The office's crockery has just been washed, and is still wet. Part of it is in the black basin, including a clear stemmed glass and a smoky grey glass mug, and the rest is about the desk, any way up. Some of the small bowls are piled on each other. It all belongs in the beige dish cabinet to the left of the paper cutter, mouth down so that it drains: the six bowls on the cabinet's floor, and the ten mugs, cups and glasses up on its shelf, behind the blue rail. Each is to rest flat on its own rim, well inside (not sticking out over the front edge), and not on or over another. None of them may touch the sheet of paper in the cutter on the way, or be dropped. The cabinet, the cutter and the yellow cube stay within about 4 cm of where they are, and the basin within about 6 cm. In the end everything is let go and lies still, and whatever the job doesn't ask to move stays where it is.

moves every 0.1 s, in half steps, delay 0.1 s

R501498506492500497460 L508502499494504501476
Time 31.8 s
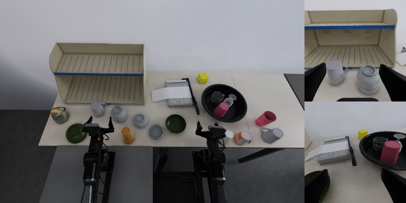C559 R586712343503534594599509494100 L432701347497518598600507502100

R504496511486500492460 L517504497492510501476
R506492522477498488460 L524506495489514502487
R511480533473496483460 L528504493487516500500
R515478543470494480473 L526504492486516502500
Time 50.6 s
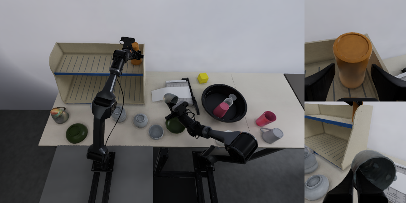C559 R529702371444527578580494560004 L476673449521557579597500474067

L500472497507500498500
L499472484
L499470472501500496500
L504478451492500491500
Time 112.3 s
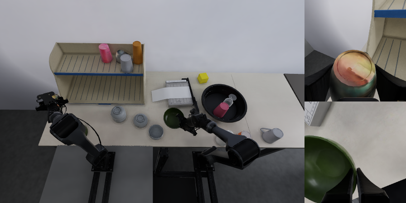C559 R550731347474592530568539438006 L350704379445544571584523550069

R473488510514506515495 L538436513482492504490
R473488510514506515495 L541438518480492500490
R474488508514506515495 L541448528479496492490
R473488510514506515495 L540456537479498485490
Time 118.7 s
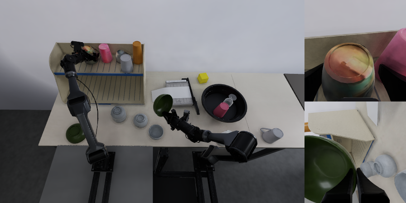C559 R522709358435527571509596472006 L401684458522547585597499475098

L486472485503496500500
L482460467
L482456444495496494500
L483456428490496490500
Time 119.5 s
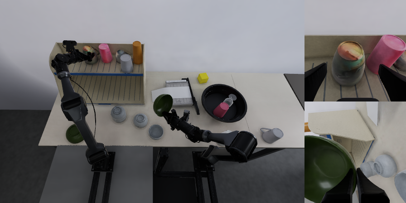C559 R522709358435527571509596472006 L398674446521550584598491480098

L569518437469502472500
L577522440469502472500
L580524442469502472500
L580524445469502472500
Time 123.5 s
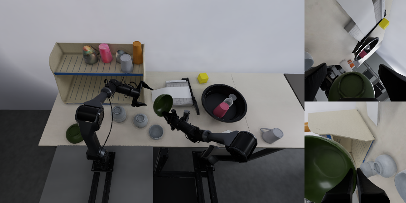C559 R522709358435527571509596472006 L500703383583556508536436568098

L519512484488500496500
L514510488491500496500
L510508490492500497500
L506508492494500498500
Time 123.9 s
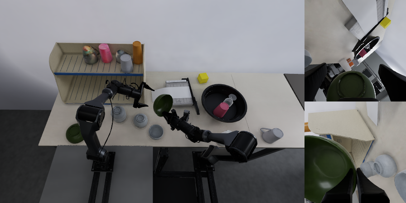C559 R522709358435527571509596472006 L502703382584554507534438570098

L505508494
L505508494
L504506491
L503506492
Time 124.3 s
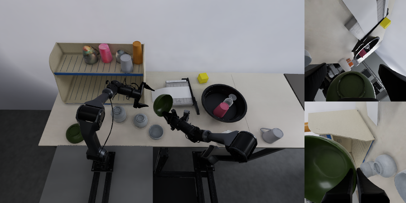C559 R522709358435527571509596472006 L502704382584554507534438571098

L502504494
L502500497
L502500497
L502498497
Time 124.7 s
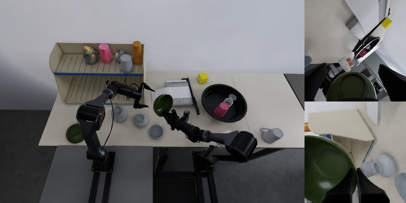C559 R522709358435527571509596472006 L502705381584554507534439572098

hold
hold
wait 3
L513494490
L527488480
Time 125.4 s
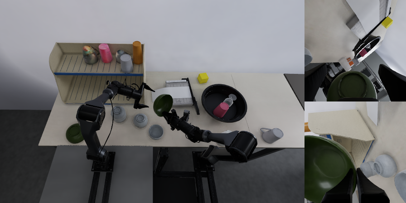C559 R522709358435527571509596472006 L503705381584554506534439572098

L537484473503500502500
L536482475
L525484483506496502500
L518488489504496501500
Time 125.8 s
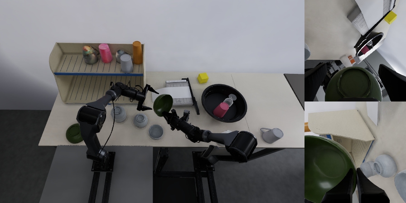C559 R522709358435527571509596472006 L509703376584555504536440571098

L516488492
L518488493
L515490493
L514490495
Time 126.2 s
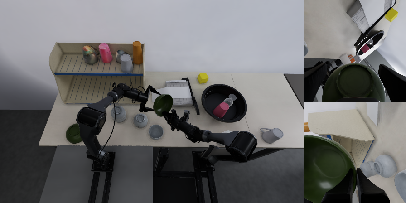C559 R522709358435527571509596472006 L512702373584555504536440571098

L511490496
L507492498
L507492498
L508492499
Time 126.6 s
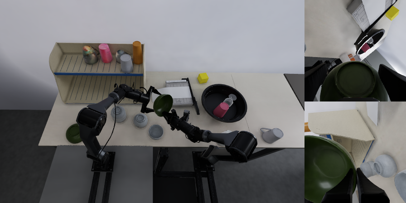C559 R522709358435527571509596472006 L515701371584555504536440571098

L504492501
L500492503
L498492506
L498494506
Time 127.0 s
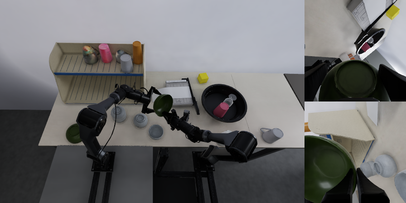C559 R522709358435527571509596472006 L516701371584555504536440571098

L498494506504496501460
L498494506504496501460
L496496505503498500460
L499498502501500498460
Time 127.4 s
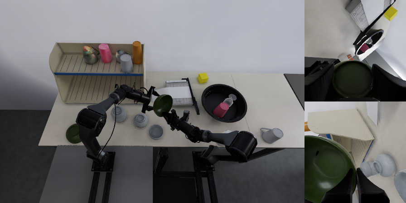C559 R521709358435527571509596472006 L515701371583555506535439571070

L500498500501500498460
L500498500501500498460
hold
hold
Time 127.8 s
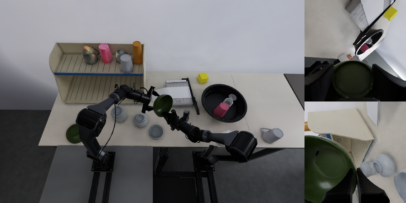C559 R521709358435527571509596472006 L515701371584555506535439571070

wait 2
R499500502500502500521
R499500502500502500521
R499498502500500500515
hold
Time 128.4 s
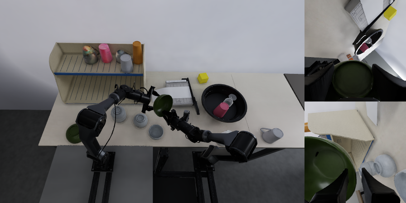C559 R522709358436527572509595471025 L516700371584554507534438571070

hold
hold
hold
hold
hold
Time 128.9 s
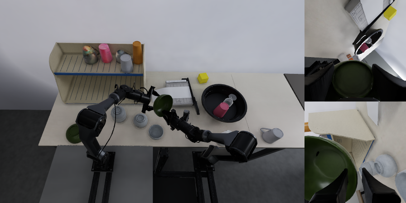C559 R521709358435527571509596472025 L516700371584554507534438571070

R515498483
R529496471
R543494452498498499500 L486508509508500509490
R552496444 L473518520515498516490
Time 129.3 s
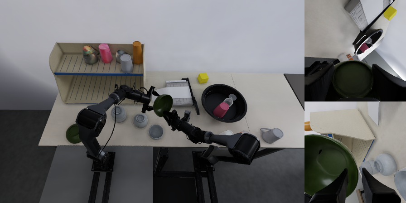C559 R523707356435526571509596473025 L516700371584554507534438571070

R549488447 L458526533527496525490
R545480456 L447530545535494531490
R536472465497498500500 L439530549539494534490
R532470467 L437530548538496536490
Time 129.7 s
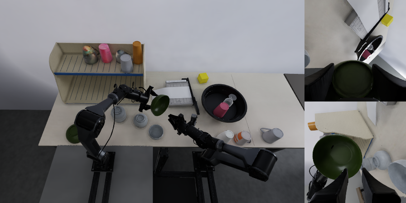C559 R531703349434526571508596473025 L510703375577562515541434563070

R526472472 L434528548538496536490
R520472473 L432526549538496536490
R506488485494496495500 L429522549541496535490
R496504495489498492500 L427520548541496535490
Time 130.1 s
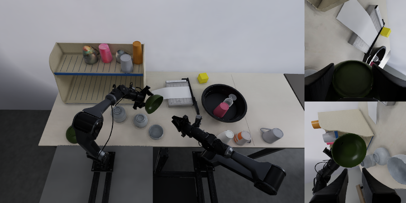C559 R534699344433526569509596473025 L500707381565571528553432550070

R486512502486498489509 L427518545540498537490
R484518505482496487509 L425518544540498537490
R481522506479496485500 L424516543539498539490
R479524505477496483500 L422514542539500539490
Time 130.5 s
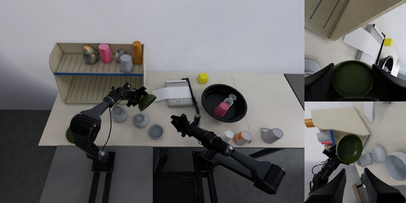C559 R532699344433535566515593467034 L490710387551575543566434536070

R479524505479496482500 L423510540539500539490
R479524505479496482500 L424508539539502539490
R479526505479498482500 L427506538539502539490
R479526505479498482500 L431504539540504537490
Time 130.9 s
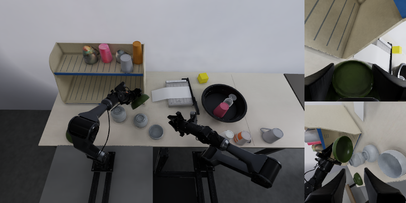C559 R529702345436548559525587457034 L478713392537574556578443524070

R479526502477498483500 L439506539540506537490
R479526502479498482500 L444506543540508537490
R477526501479496482500 L454510546541508535490
R478526499477496481500 L460516550541510535490
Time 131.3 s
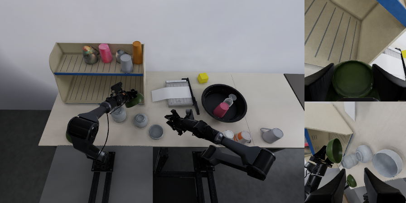C559 R525706347441560553534579448034 L469715397525568569589455511070

R478526499477496481500 L472528554541512533490
R480526497477498481500 L484532558541514528490
R478526496479498482500 L497532565544518525490
R478526496479498482500 L505530571544520525490
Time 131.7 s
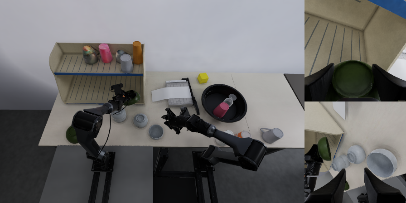C559 R522710348447572544543568440034 L464720405519557580596471498070

R480526497480498480500 L511526576544524525490
R480526497478498479500 L515522578544526525490
R480526497478500479500 L518512583542526521490
R481526496479500477500 L519506586541524518490
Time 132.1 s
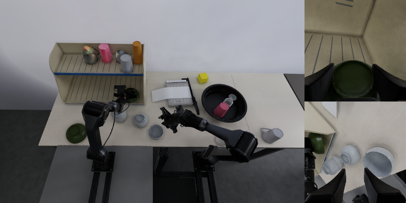C559 R518713349455582536550556435034 L465728416522543587597486482070

R481528496481500479500 L520506587532520514490
R482528494481500479500 L521506585524516508490
R480528493479500477500 L519506581516514505490
R480526493479500477500 L517506577513512502490
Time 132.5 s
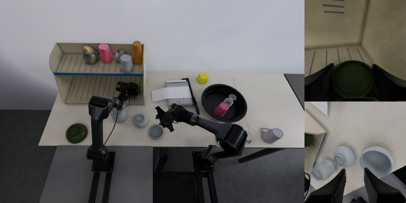C559 R514717349464589527556544430034 L467731429528533590596496471070

R480526493479502477500 L515510571509510502490
R483526493481502479500 L512512564506508499490
R492520491487502483500 L509510542504506498490
R492520491486502482500 L507506538
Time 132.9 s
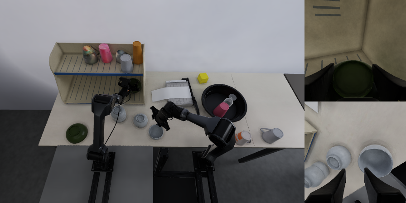C559 R510720350473594520560532427034 L469733439532530590594499467070

R489520492486502482500 L507506535503504500490
R492516491486502485500 L506506529
R493518490487502483500 L504506525
R490516490487502483500 L503506522
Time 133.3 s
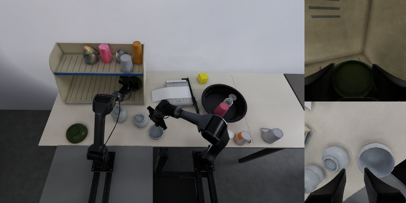C559 R507723350481597514562523425034 L470733445533529590594500465070

R490516490487502483500 L505506521
R496512489491502488500 L504506515
R498512489491502488500 L503508510
R497512490491502488500 L502510507
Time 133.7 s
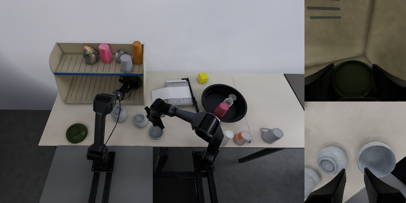C559 R505725350488599509563515424034 L470733448533528590594500465070

R494514491490502487500 L502512507
R496514489491502486500 L502512507500502500490
R498510489491502488500 L502514504
R501506488493500492500 L502512501
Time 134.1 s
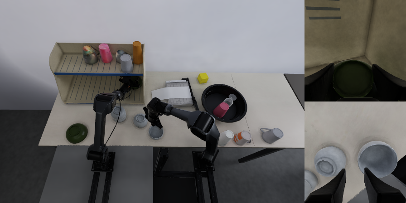C559 R503727350493600506564509423034 L470733449533528590594501465070

R506502489496500495500 L502512501
R506502489 L502512501
R506502489 L502512501
R506502489 L500512500
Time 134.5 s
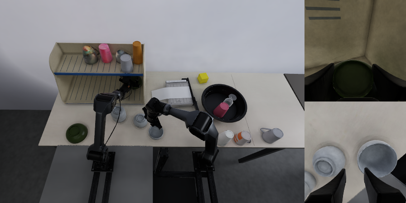C559 R503728350494600505564507423034 L470734449534528590594501465070

R506502492 L501512498
R505502494 L501510498
R502502497 L501510498
L500510497
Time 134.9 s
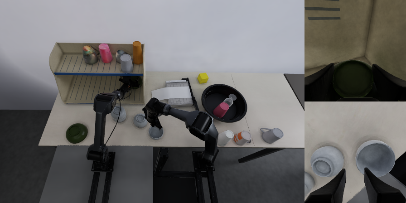C559 R503728349495600504564506423034 L470733450534527590593501464070

L500510497
L500508497
L500508497
R501518498 L500508497497500500531
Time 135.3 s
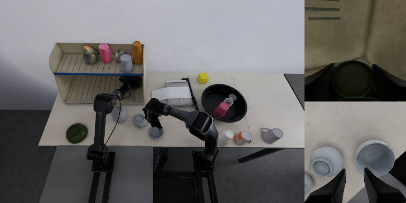C559 R504728349496600504564506423034 L470733450534527590593501464070

R501538498 L500508497497500500531
R499552502 L500506497497500500526
R494558505 L500498500499500502507
R491552508 L491490481
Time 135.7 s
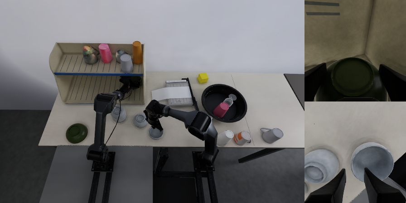C559 R505733348498600502564503423034 L470735449534528590593500464099

R491548508 L483484465
R490540507 L473488443497502500500
R491534506 L468488432496502499500
R492526507 L465486427496502499482
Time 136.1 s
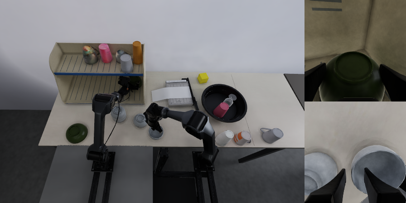C559 R505741348497600503564504423034 L467736443534532588593499464099

R492522507 L467484426496502499481
R494514505 L471480424496504499490
R494508505 L475470427497504498500
R494504505 L478448432501504498500
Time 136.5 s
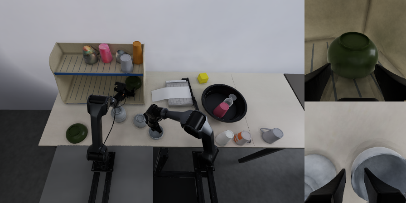C559 R505744348497600503564504423034 L461740428534541585593496464082

R494502505 L480436436501504498500
R492502504500500503466 L480432436503504500500
R492502504500500503466 L482434434503504500500
R495502504500500503481 L481440431502502501500
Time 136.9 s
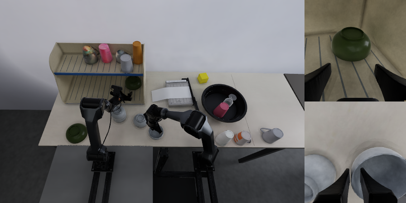C559 R505744348497600503564504423013 L457735415536545582593495462082

R496500502502500501495 L481442431502502501500
R496498502502500501495 L483442433502500501500
R497498500500500500495 L483442433502500501500
R496478502500500503495 L483444433503500502500
